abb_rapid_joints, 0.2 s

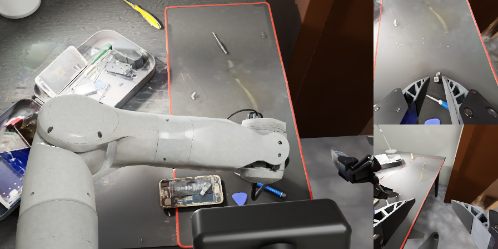R joints -117 -79 122 -134 -2 49 48, 354 -291 130, 78 24 -58, 29 -96 -2, 80. L joints 12 -83 18 -92 -138 1 70, 396 -87 31, 41 -6 -91, -15 -99 0, 27. Camera -38 73 910, 52 -3 -86, -6 -100 0
T_ROB_R: MoveAbsJ [-117.4,-79.0,122.5,-134.0,-2.2,49.0,48.2], vmax, fine, tool0;
T_ROB_R: g_MoveTo 79.6;
T_ROB_L: MoveAbsJ [12.5,-82.9,18.2,-91.9,-138.3,0.6,70.3], vmax, fine, tool0;
T_ROB_L: g_MoveTo 27.0;

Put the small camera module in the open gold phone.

T_ROB_L: MoveAbsJ [11.5,-83.6,20.2,-91.5,-139.3,-0.5,68.8], vmax, fine, tool0;
T_ROB_L: g_MoveTo 27.6;
